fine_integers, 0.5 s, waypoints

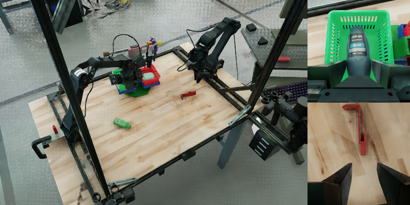R -56 -301 101, -17 24 -96, 91 -35 -24, 30. L 177 62 93, 52 -7 -85, -20 -98 -4, 46. Camera -791 462 1036, 57 -36 -74, -53 -85 0
-5587,-30066,10123,-23630,-15914,82,3014,17695,6174,9336,29965,-3173,8490,4581

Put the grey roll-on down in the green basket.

-5587,-30066,10122,-23630,-15926,64,3068,17692,6148,8285,29989,-3190,8467,2
